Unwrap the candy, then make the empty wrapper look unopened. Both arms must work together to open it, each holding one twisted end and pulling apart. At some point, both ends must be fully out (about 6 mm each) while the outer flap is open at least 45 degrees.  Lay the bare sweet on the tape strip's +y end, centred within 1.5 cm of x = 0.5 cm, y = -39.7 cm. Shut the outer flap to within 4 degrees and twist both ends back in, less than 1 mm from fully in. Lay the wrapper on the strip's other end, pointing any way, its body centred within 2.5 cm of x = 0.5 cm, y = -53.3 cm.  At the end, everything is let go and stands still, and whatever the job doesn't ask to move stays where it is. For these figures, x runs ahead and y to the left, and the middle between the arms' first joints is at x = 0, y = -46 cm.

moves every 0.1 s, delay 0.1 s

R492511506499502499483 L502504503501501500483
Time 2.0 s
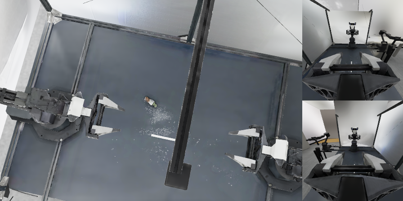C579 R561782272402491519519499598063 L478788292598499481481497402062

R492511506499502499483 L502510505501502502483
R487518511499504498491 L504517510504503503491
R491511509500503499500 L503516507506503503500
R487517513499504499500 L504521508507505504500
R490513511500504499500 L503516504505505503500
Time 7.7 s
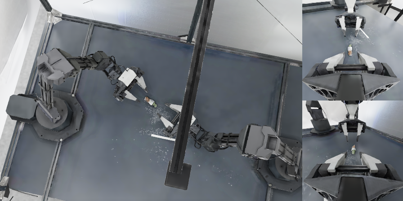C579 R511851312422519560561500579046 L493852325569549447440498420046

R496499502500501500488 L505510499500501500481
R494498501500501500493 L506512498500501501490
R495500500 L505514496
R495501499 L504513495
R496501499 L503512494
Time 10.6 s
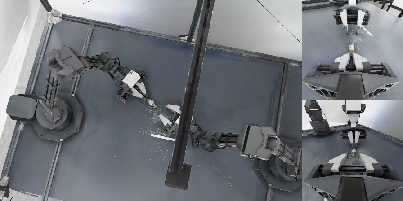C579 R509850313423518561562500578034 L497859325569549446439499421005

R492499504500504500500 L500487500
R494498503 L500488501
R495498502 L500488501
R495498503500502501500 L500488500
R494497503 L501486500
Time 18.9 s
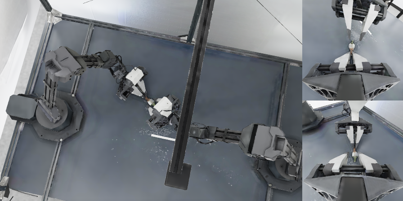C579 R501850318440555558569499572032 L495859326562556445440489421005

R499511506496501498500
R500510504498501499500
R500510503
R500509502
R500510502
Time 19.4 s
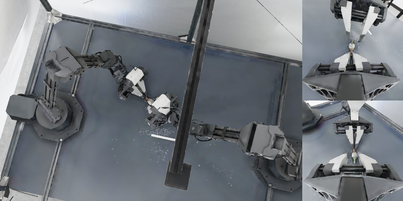C579 R500851319441557557569499572032 L495859326562556445440489421005

R500508502
R501506502
R501504502
R500502501
hold
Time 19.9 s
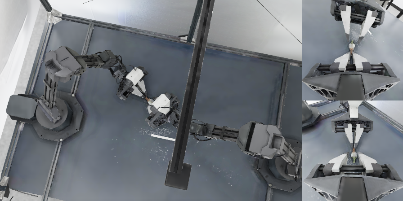C579 R500853320442558557570499572032 L495859326562556445440489421005

hold
hold
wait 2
R501500502500500500468
R501500503500500500468
R502501503499500500482
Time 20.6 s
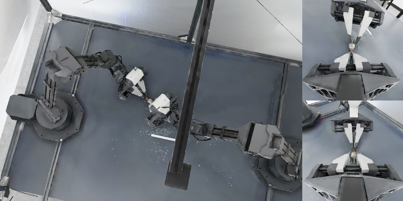C579 R500853320442558557570499572009 L495859326562556445440489421005

R501500503
R500502501
R500505500
R500508499
R500508500
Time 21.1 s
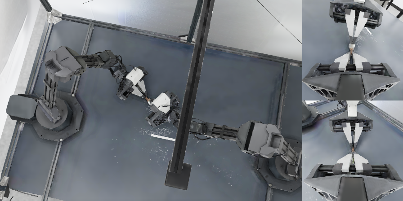C579 R500854321442558557570500572000 L495859326562556445440489421005

R501506500
R501503500
hold
hold
hold
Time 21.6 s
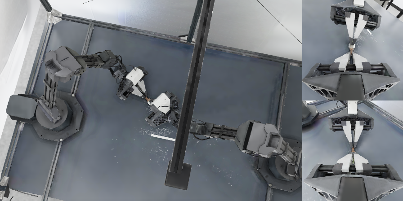C579 R500855321442558557570500572000 L495859326562556445440489421005

R501502500
R501503500
R501503500
R501503500
R501503499
R501502499
R501503499
R501502499
R501502499
R501502499
R501502499
R501502499
R501502499
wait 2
R500502500500500499525
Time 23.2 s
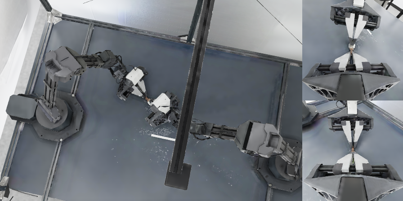C579 R500855321442558557570500572000 L495859326562556445440489421005

R500502500500500499525
R500502499500500499518
hold
L499502500
R499498500
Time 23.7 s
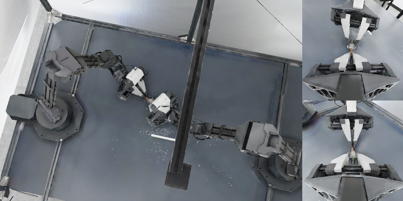C579 R501856321443559557570499571024 L495859326562556445440489421005

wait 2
R499498500
R499502500 L499499499
R499505500 L499498500
R499504500 L499498499
R499503500 L499498499
R500503499 L500498499
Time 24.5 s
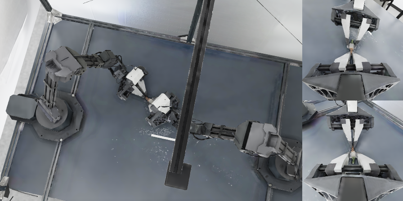C579 R501857321442558557570499572024 L495859326562556445440489421005

R500502499 L499498500
R500503499 L499498500
R500503499 L499498500
R500502499 L499498500
R501503499
R501503499 L500498500
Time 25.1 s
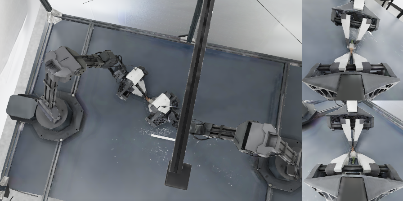C579 R500857321442558558570499571024 L495859326562557445440489421005

R501502500
R501502500
R501502500
R501502500
R501502500
R501502500500500500486
R501502500500500500486
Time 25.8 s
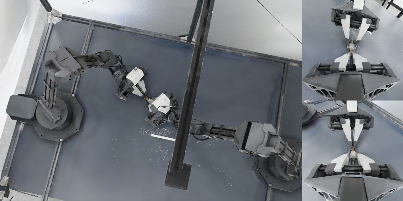C579 R500857321442558558570499571022 L495859326561557445440489421005

R501501500500500500492
R502503499499500499495
R501502499500500499495
R501502500500500499495
R502487500500500499505
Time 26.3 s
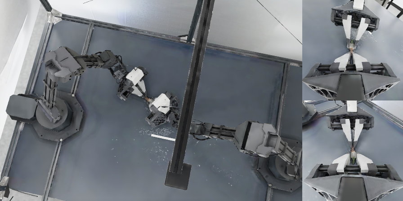C579 R500857321442558558570500571017 L495859326561557445440489421005

R502472500
R501471500
R500470491500496503500 L489496511500496500495
R499469482500491504500 L478494523500492501495
R499472479501490503500 L477494528501491501495
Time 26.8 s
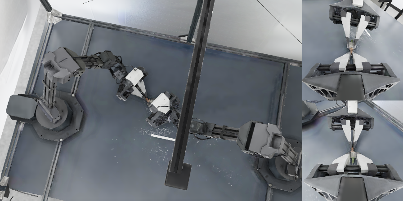C579 R501853320442560555568498573017 L495856325562555444439489422005

R501480474501490502500 L472495518501487501495
R501487467500488501500 L469494504500484501495
R496483470501488503500 L478489486499487498495
R497479476502489504500 L487485470498490497495
R498480478503489503500 L492483466498489497495
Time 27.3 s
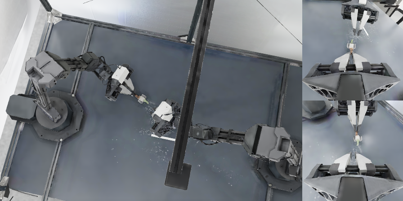C579 R502852309435561544556500583012 L484851326571554456454489412005

R500500500500500500500 L500500500500500500495
R500500500500500500500 L500500500500500500495
R499497502 L500501504
R498491502 L500500497
R499492502 L501502498
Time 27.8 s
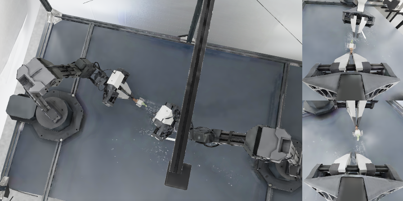C579 R503854305434563541553500585012 L482848322575553459458490410005

R499492502 L501502498
R499492503 L501503498
R499493502 L501502498
R499492503 L500502499
R499493503 L500502499
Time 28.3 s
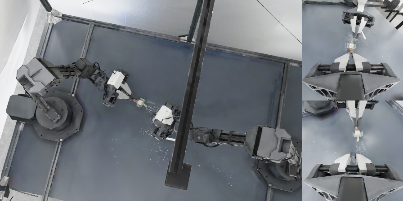C579 R502854305433562541552500585012 L482848322575552459458490410005

R499493503
R499494502
R500496501
R500498501
hold
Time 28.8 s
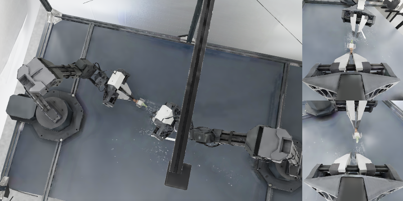C579 R502852306433561541553500585012 L482849322575553459458489410005

hold
hold
hold
R494487504501499500514
R489474509501498501511
R481472516500499503505
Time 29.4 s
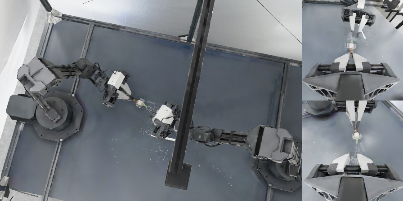C579 R502850306433562541552498586020 L482849322575553459458489410005

R478479518499500504500
R479486517499500503500
R486496510
R488505507
R487509506
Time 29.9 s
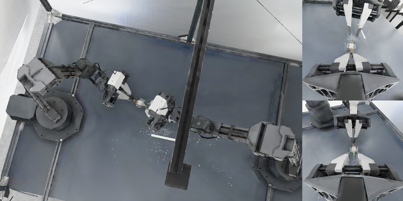C579 R495841313431559542551499586023 L482849322575553459458489410005

R487509508499499500500
R489509507
R491509506
R491509504
R490508505499498500500
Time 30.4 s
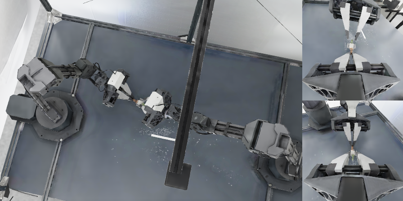C579 R492841317430558542551499586023 L482849322575553459458489410005

R490509504
R492508503
R495508501
R496508499
R496507499
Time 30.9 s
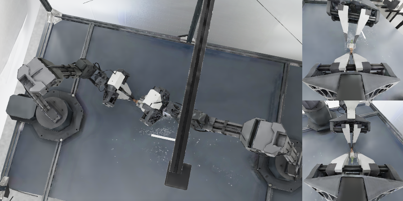C579 R490842319430558541550499586023 L482849322575553459458489410005

R496507499
R496507499
R497505499
R498504499
R499502499
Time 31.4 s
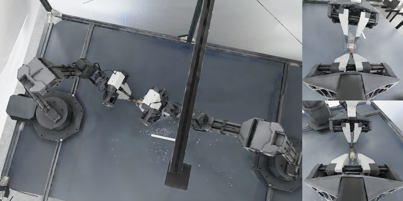C579 R490843319430559540550500587023 L482849322575553459458489410005

hold
hold
hold
R499503499
R498506499
R498508498
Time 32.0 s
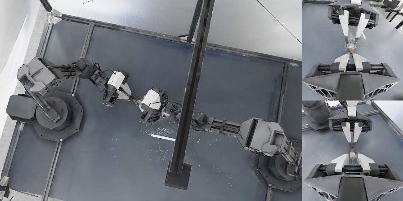C579 R489844319430559540550500587023 L482849322575553459458489410005

R498508497
R499507498
R499506498
R500507498
R500506497
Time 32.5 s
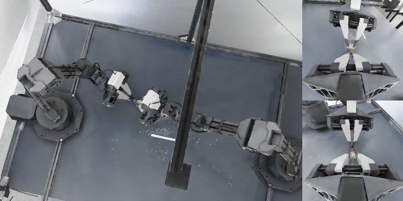C579 R489847319430558540550500587023 L482849322575553459458489410005

R501505497
R502505498
R501505497
R501505497
R501505497
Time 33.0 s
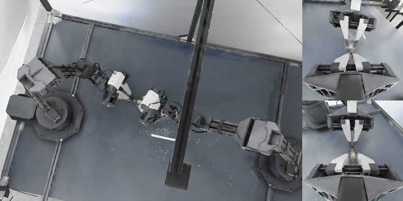C579 R488847319429558540549500587023 L482849322574553459458489410005

R501505497
R502505498
R502504498
R501504497
R501504497
R502504498
R501503498
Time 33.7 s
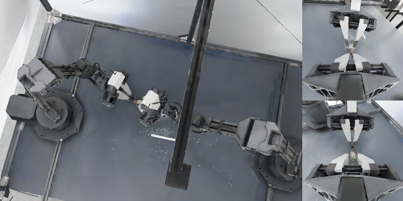C579 R488847319429558540550500587023 L482849322574553459458489410005

R501504498
R501502499
hold
hold
hold
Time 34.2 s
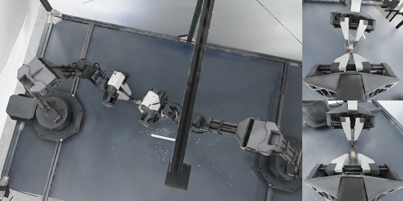C579 R489848318430559540549500587022 L482849321574553459458489410005

hold
R500499500500500500495
R500499500500500500495
hold
R500498502
R500498502
R500500502
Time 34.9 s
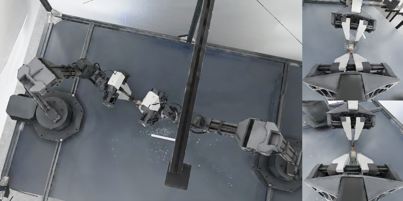C579 R489848318430559540550500587018 L482849321574553459458489410005

R500500502
R500501501
R500503501
R500504501
R500503501
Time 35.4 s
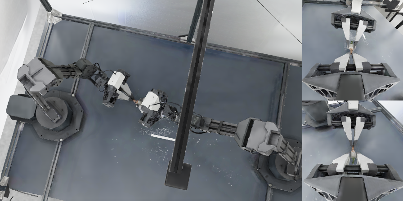C579 R489848318430559540549500587018 L482849321574553459458489410005

R501503501
R501502501
R500502501
R500502501
R501503501
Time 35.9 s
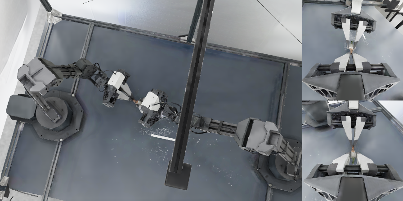C579 R489849318429559540549500587018 L482849321574553459458489410005

hold
hold
hold
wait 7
R499499500500500501492
R500499501500500500492
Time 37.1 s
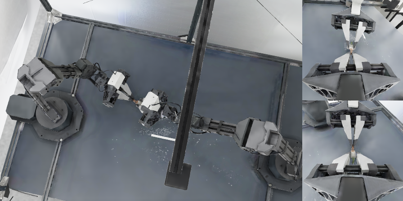C579 R489849318430559540549500587017 L482849321574553459458489410005

R500499500501500500494
R500499500500500500494
R499499500500500500494
R500494500500500500504
R500490499
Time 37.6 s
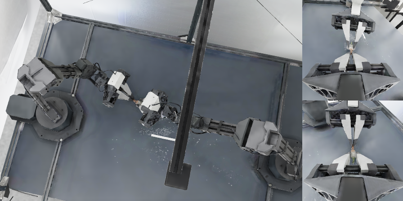C579 R489850318430559540549499587017 L482849321574553459458489410005

R500486500
R500484500
R500482500
R499480500 L499502501
R499478500500500503500 L499502501
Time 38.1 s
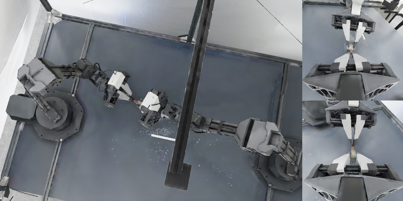C579 R490849317431561540549499587017 L483848321575552458458489410005

R499476501500501503500 L498502501
R499478501501501503500 L498502502
R498479501501501504500 L499501502
R497479501501500504500 L499501502
R498480501501500503500 L499501502
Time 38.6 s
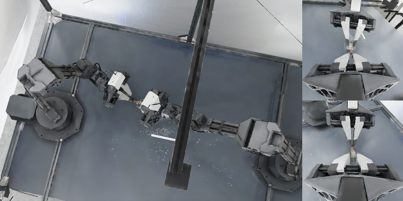C579 R490847317432561540550499587017 L483849321574552458457489410005

R497480501501500503500
R497481501501500504500
R497484501501500503500
R498489500 L500500497
R499494500 L501499497
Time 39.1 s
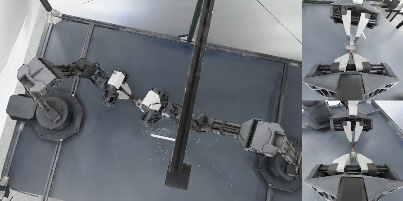C579 R490844318430559540550499587016 L482849322575553459458490410005

R499496500 L500500498
R499498501
hold
hold
hold
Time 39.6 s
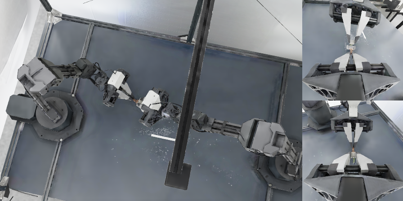C579 R490843318430559540550499587016 L482849322575553459458490410005

hold
R510498490 L495500497
R521497479 L490500496
R525498474 L489499497
R518504469502497498500 L487493488499497497495
R512508467501497497500 L486486478499493494495
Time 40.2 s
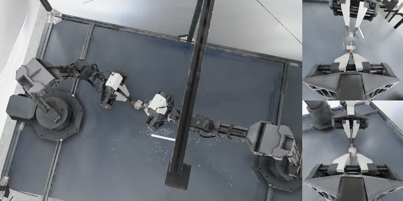C579 R495841312430558541551501586017 L480849320575552459458489410005

R509511470500498497500 L487484476498492493495
R508512470 L492483471498492493495
R509513470499500497500 L497481468497491492495
R508513473500500497500 L499484469497493493495
R508515472 L504484471497492494495
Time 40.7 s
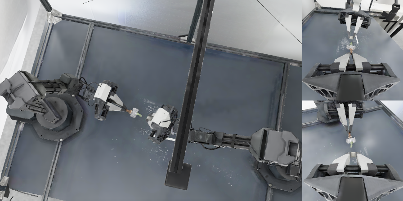C579 R498843301430559540550500587017 L476842310584543467468490406005

R509518472499500497500 L510483471497491494495
R509518475500500497500 L510485472498492494496
R508520480 L511488477497493495496
R507523485499500497500 L512490482497492496496
R506525488500499497500 L513492485498493497496
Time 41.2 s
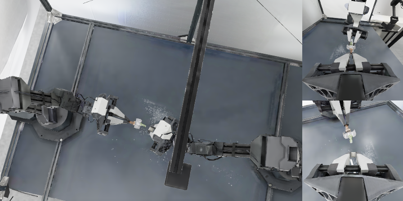C579 R500846290430560540550501587017 L480834296592532476478490403005

R507527491500500496500 L512492487498495497496
R508529492500500495500 L513492491498495497496
R508526493500499495500 L510494494499497498496
R507526495500500495500 L507497496
R506526497500500496500 L506498498
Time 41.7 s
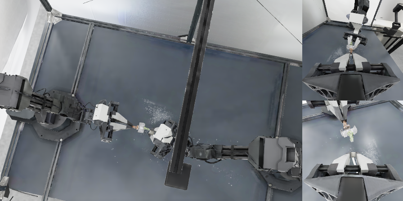C579 R500849288430560539550501587017 L483831292594528482485488402005

R506525497500500496500 L505499498
R506526497500500496500 L504499498
R507526497500500496500 L504499498
R507526497500499496500 L504500498
R506522497500499496500 L504499498
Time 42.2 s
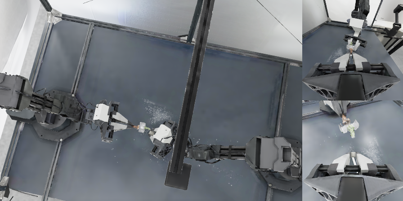C579 R500853288430560539550501587017 L484831292594528483485488402005

R507521497500500496500 L502499499
R507519498500500496500
R507519498500500496500
R507518497500500496500
R507518498500500496500
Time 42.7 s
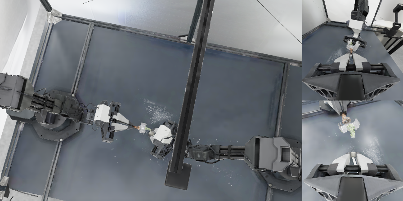C579 R500853288430560539549501587017 L485831292594528482485489402005

R505514497500500497500
R503508498
R502504500
R501502500
hold
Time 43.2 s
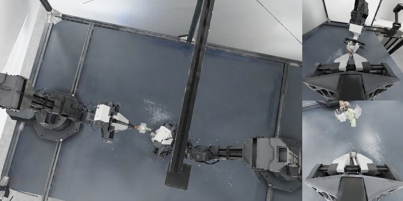C579 R502858287432562539549499587017 L485831292594528482485489402005

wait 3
R500501500
R500503500
R500503500500500500514
R500501500500500500512
R500501500500500500507
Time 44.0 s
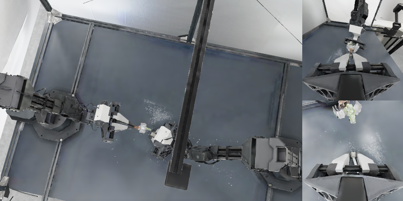C579 R502859287433563539550499587024 L485831292594528482485489402005

hold
hold
hold
R500488500502496505520
R500475499504493511520
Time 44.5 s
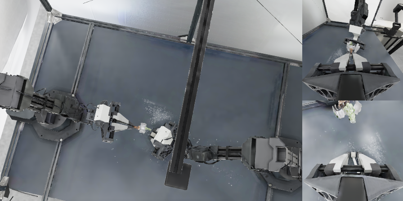C579 R502859287432562539549500587032 L485830292594528482485489402005

R500464500507490515511
R499453503508489517500
R500452506508490517500
R501453506508490517500
R501465506506494512500
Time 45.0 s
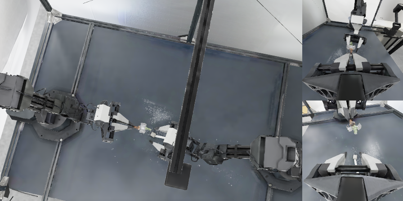C579 R502849285418547532538503593047 L485830292594528482485489402005

R502468505506495512500
R503469505505495512500
R502467506505495512500
R502475506503497508500
R502478506502498507500
